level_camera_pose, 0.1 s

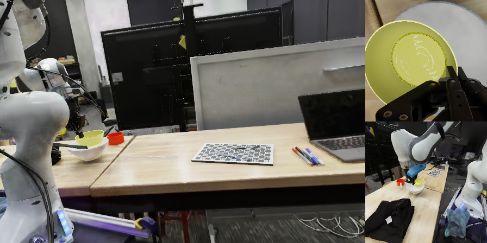R -490 260 1034, 24 97 -8, -90 26 35, 5. Camera 375, -3 23 97, 99 11 0
R377565509524597492410526535005

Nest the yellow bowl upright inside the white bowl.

R373571513523597491409524534000
